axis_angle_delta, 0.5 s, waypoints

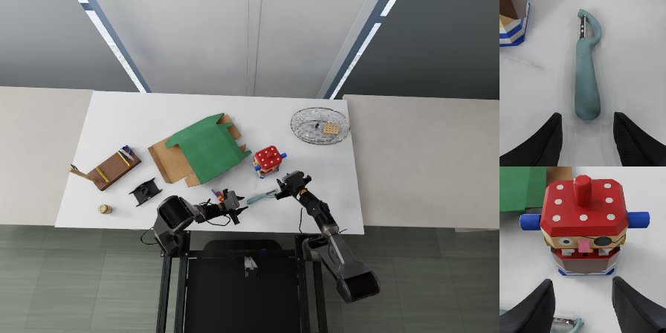R 268 -164 173, 64 41 -65, 52 -85 -2, 46. L 182 5 31, 32 -75 -57, -92 -39 0, 42. Camera 0 0 1108, 32 -2 -95, 3 -100 3

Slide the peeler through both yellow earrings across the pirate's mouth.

right rotation: -0.41 0.91 0.03 0.1; gripper: 4.5
left position: 1.0 -2.2 -1.5; rotation: -0.65 -0.67 -0.35 0.9; gripper: 4.2
